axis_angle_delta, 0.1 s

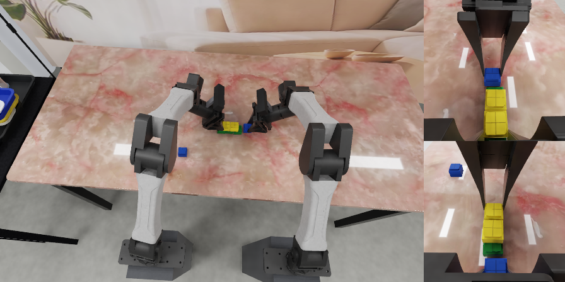R 464 -90 27, 0 81 -59, 100 1 1, 29. L 460 27 37, 0 -82 -58, -100 -1 2, 29. Camera -2 45 787, 46 2 -89, 5 -100 1

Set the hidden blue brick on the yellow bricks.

right position: -0.1 -0.3 3.1; rotation: 0.18 -0.89 -0.41 2.7; gripper: 2.2
left position: 0.0 0.0 0.0; rotation: 0.51 0.86 -0.06 0.1; gripper: 2.3
